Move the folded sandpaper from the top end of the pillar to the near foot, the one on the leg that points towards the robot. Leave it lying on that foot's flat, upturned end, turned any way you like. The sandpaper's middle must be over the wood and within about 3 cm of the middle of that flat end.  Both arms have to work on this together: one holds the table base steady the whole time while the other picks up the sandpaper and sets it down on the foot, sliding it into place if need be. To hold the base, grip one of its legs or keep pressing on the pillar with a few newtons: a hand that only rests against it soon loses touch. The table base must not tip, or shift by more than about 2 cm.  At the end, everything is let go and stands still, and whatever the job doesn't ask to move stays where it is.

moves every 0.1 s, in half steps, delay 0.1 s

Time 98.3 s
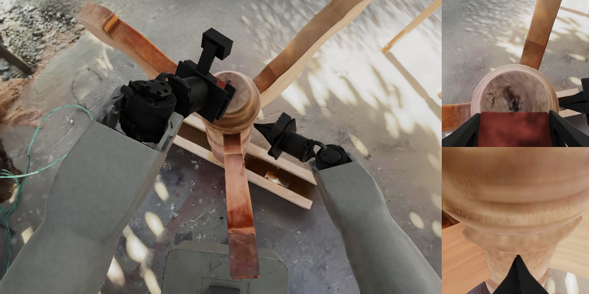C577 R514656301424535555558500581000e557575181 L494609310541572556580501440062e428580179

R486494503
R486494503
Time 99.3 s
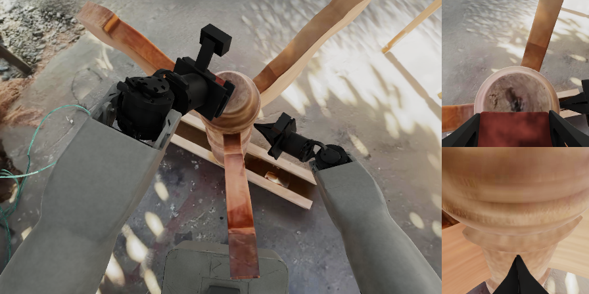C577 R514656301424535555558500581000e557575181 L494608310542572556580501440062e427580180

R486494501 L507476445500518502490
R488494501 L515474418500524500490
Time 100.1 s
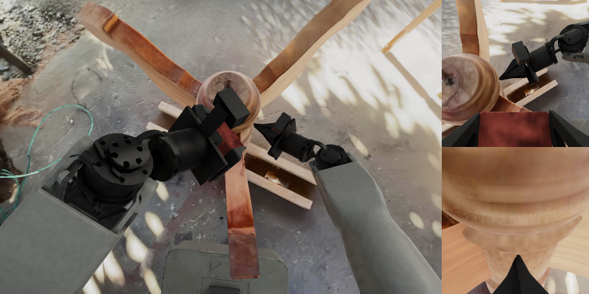C577 R514656301424535555559500581000e557576181 L500599275559572536552500415062e403577170

R492496499 L517496384502534502490
R492496499 L516502386500534502490
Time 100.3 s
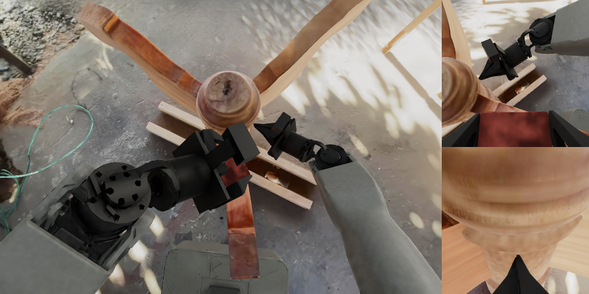C577 R514656301424535555559500581000e557576181 L503598263564572529541500409062e396575167

R492494499 L516506386500534500490
R492494501 L516508388502532500490
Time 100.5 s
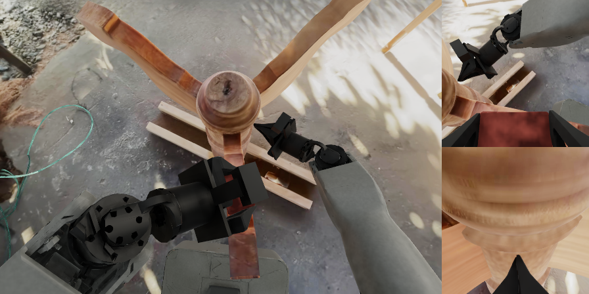C577 R514656301424535555559500581000e557576181 L506598251567572521529500404062e391573166

R492496501 L513514400502526502490
R492496501 L514518410500520500490
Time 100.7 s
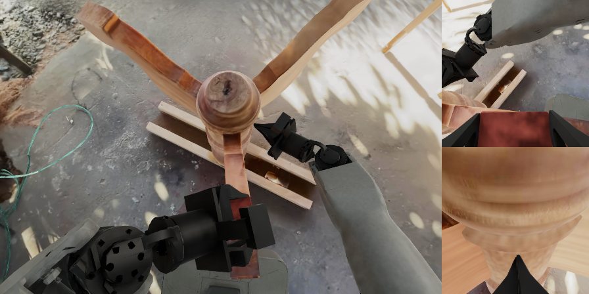C577 R514656301425535555559500581000e557576180 L507599240569572514519501402062e387571164

R492496501 L510518437500510500490
R492496501 L508518451
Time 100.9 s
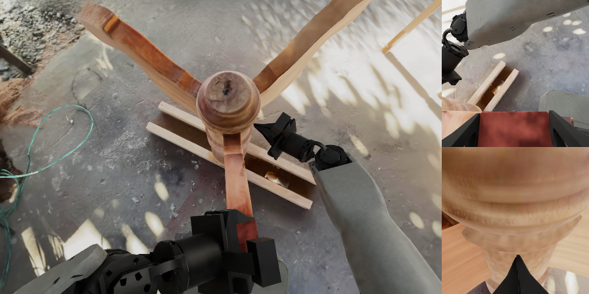C577 R514656301425535555559500581000e557576180 L509601232569572509513501401062e384570162

R492496503 L505512467
R492496503 L504508480
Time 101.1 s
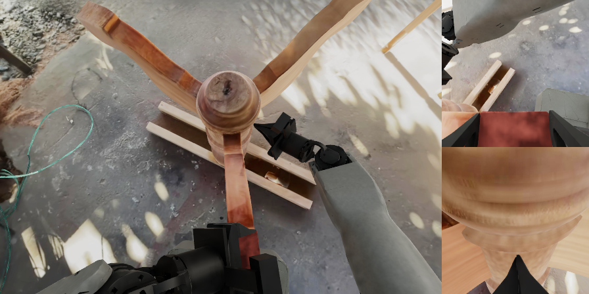C577 R514656301425535555559500581000e557576180 L509602229569572508512500401062e384570160

R492496501 L501504494
R492496501
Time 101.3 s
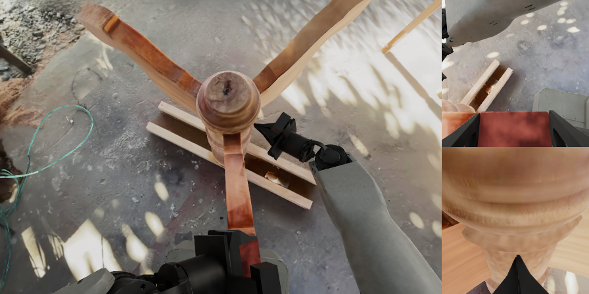C577 R514656301424536555559500581000e557576181 L509604226569572508512499401062e384569158

R492498501 Le505504491
R492498501 Le505502491
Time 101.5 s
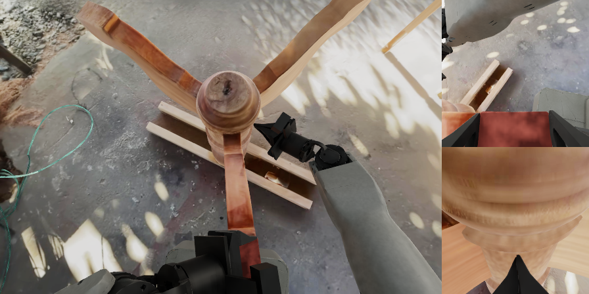C577 R514656301424536555559500581000e557576181 L509604226569572508512500401062e384569158

R492496503 L504498498
R492496503 L506498497
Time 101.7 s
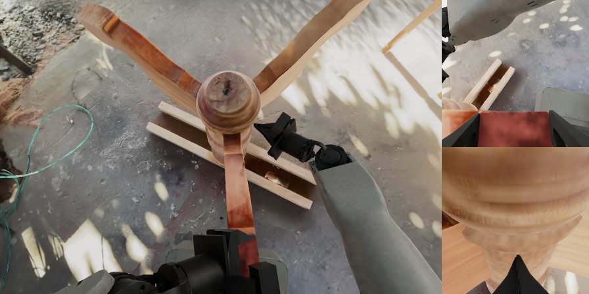C577 R514656301424536555559500581000e557576181 L509604226568572509512501401062e384570157

R492498503
R492498501
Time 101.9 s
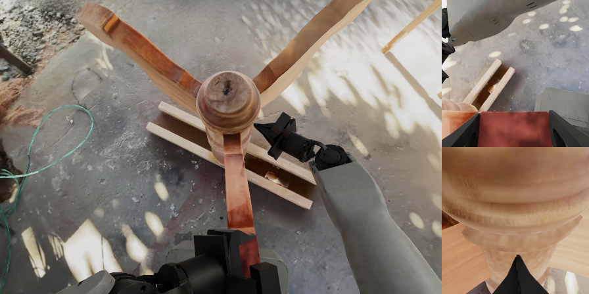C577 R514656301424535555559500581000e557576181 L509604226569572509512501401062e384570157

R492496501
R492496501
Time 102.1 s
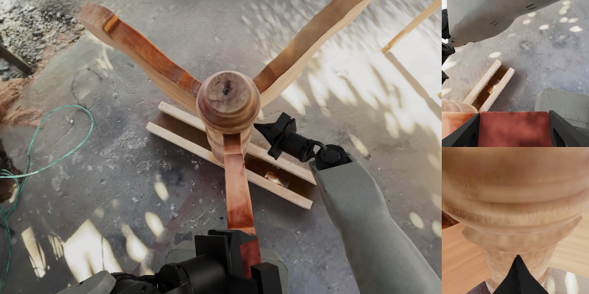C577 R514656301424535555559500581000e557576181 L509604226569572509512501401062e384570157

R494496501 L500506498
R494496501 L500512498500498500490
R494496501 L500512496
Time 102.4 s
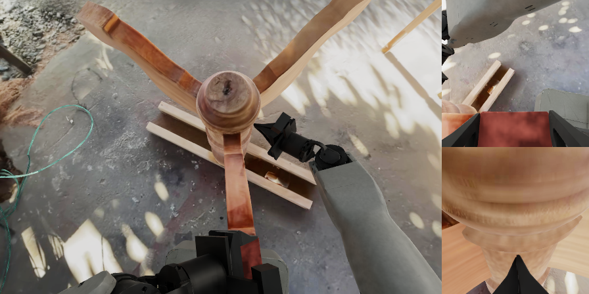C577 R514656301424535555559500581000e557576181 L510604226569572509512501401062e384570157

R494496501 L500512498
R494496501 L498512502
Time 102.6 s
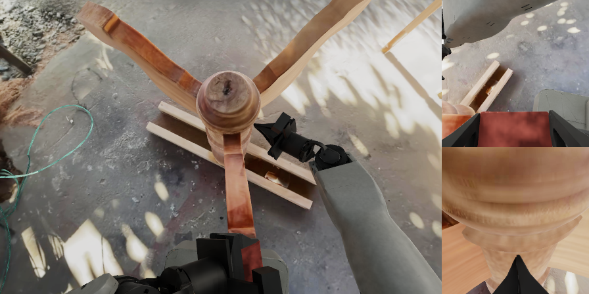C577 R514656301424535555559500581000e557576181 L510605225570571508512500401062e385570156

R494496501 L498512504
R496496500 L498510504
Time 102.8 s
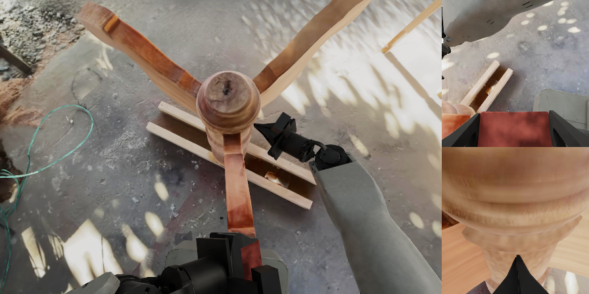C577 R514656301424535555559500581000e557576181 L510606225569571508512500401062e385570156

R494496499 L500506502500500500527
R494496501 L498504502502498500527
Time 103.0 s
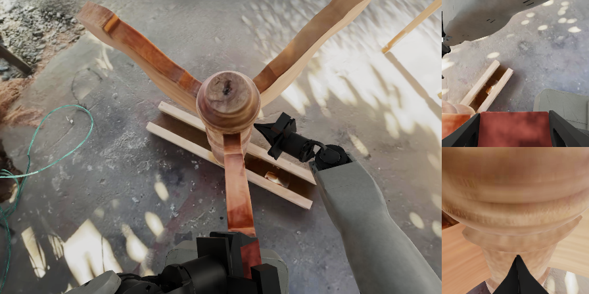C577 R514656301424536555559500581000e557576181 L510606225569571508512500401066e385570156

R494496501 L498502502502498500518
R494496501
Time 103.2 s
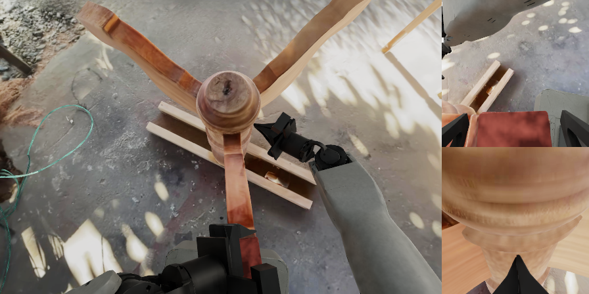C577 R514656301425536555559500581000e557576180 L510607225570571509512500401086e385570155

R494496501
R492498501
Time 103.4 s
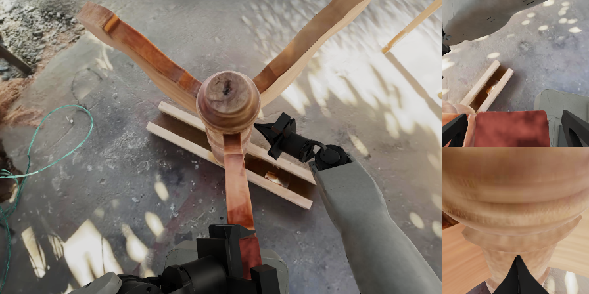C577 R514656301425536555559500581000e557576180 L510607225570571509512500401087e385570155

R492498503
R492498503
R492498503
R494498501
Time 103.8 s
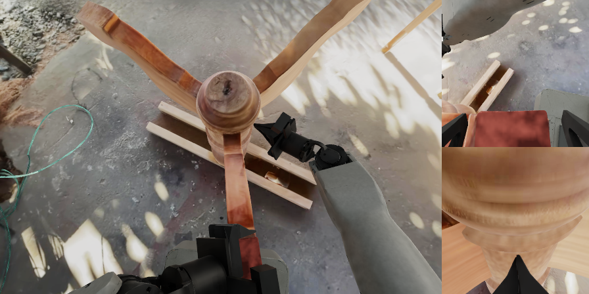C577 R514656301424535555559500581000e558576181 L510607225569571509512501401087e385570155

R505492493 L498484500
R517488484 L494470501
R537476470500500500540 L474450498
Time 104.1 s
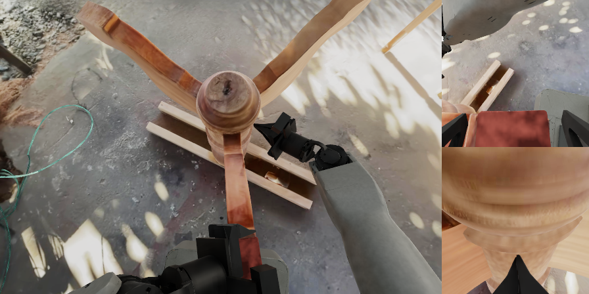C577 R514655300424535555558500581000e558576179 L510606225570571510513501401087e384570155

R563476462500502498540 L455442494
R579474459500504498540 L435448492
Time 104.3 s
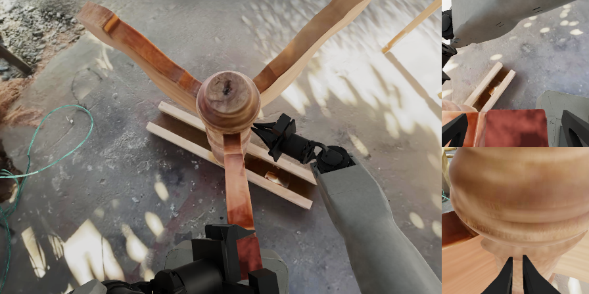C577 R513650298422533553556500583020e560577175 L508599226570571511513502401087e382569155

R594482455495506494540 L430462482
R583492460495506494540 L440478481
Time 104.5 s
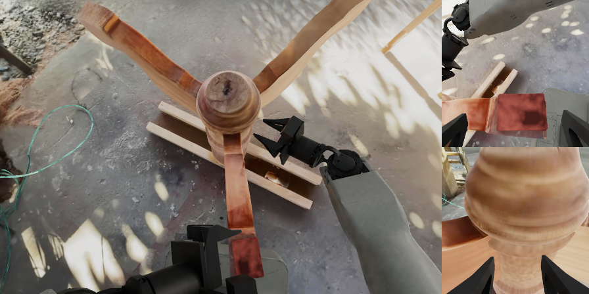C577 R518645295422531554557499582051e565578169 L501594226570570512514503401087e377565154

R563498468495504494532 L452486484
R542508480496502496515 L475494488
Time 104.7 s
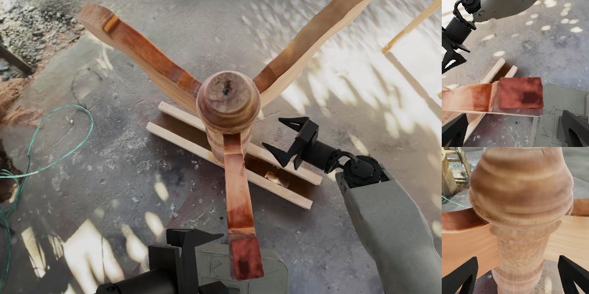C577 R524643292423532555558499582080e570578164 L496591225569571511514502401087e372562153

R525510490496502496505 L491500491
R524512498496504496500 L499500494
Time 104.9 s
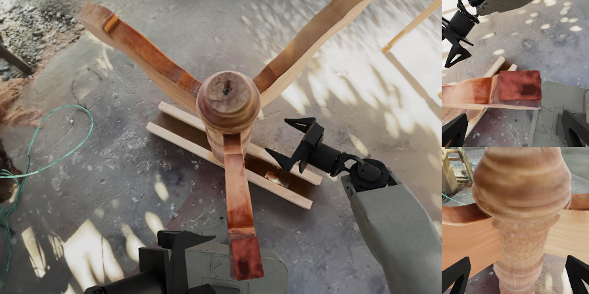C577 R526643290423533554557499582089e571577162 L494591225569572511514502401087e370560152

R524512498 L500500496
R526516498498504496500
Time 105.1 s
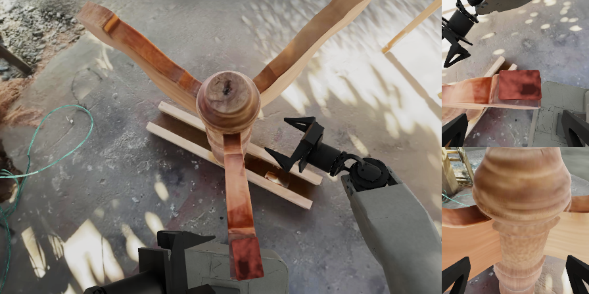C577 R526642290422533554557499582089e571577162 L493591225569572511514502401087e370560152

R526516498498504496500
R518512496
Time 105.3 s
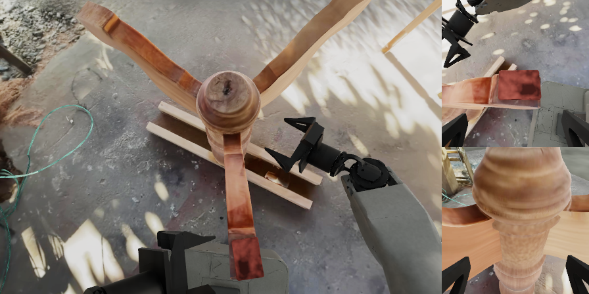C577 R526643290423533554557500582089e571577162 L493591224569572511514502401087e370560152

R512506499
R510506499
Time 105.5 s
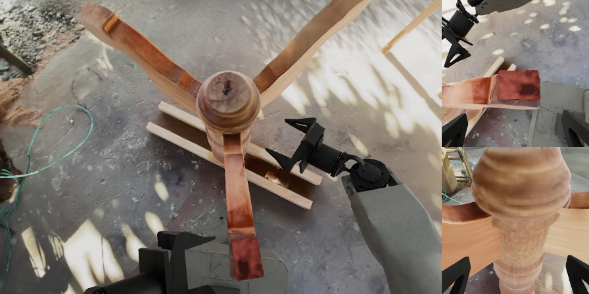C577 R527643290423533554557500582089e571577162 L494591224569571511514502401087e370560152

R506504499
R502502500
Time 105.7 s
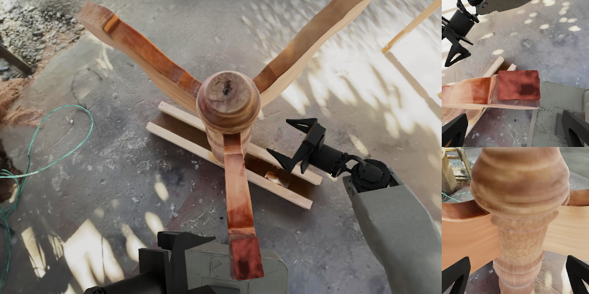C577 R527644290423534554558500582089e572577162 L494591224569571511514502401087e370560152

hold
hold
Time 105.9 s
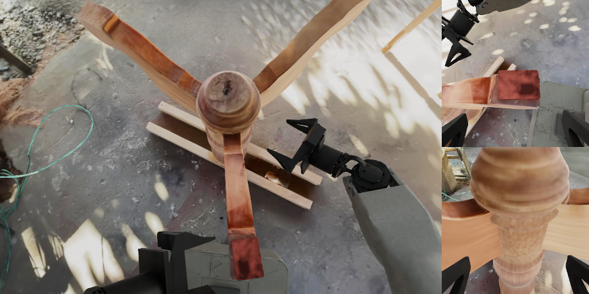C577 R527644290423534554558500582089e572577162 L493591224569572511513502401087e370560152

hold
hold
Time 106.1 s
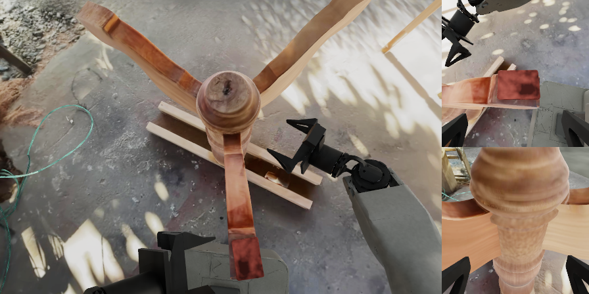C577 R527644290423534554558500582089e572577162 L493591224569572511513502401087e370560152

hold
hold
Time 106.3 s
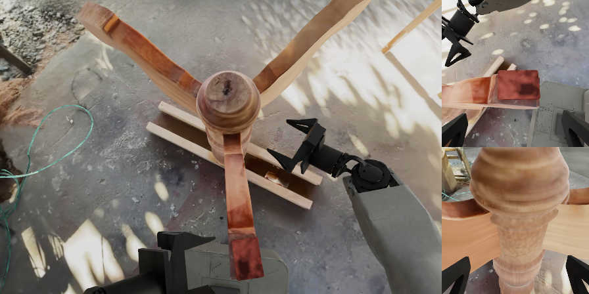C577 R527644290423534554558500582089e572577162 L493591224569572511513502401087e370560152

hold
hold
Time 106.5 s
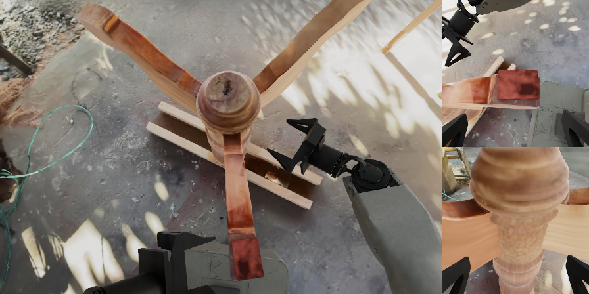C577 R527644290423534554558500582089e572577162 L493591224569572511513502401087e370560152

hold
hold
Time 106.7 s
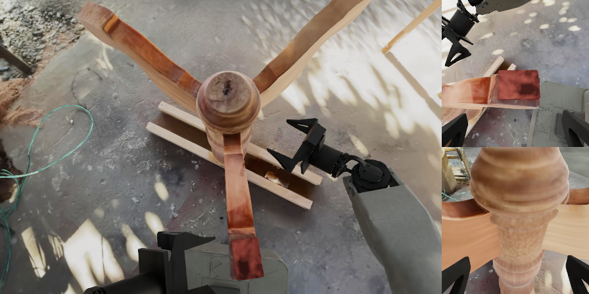C577 R527644290423534554558500582089e572577162 L493591224569572511513502401087e370560152

hold
hold
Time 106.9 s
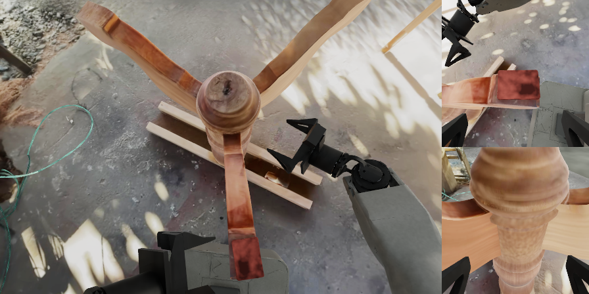C577 R527644290423534554558500582089e572577162 L493591224569572511513502401087e370560152

done
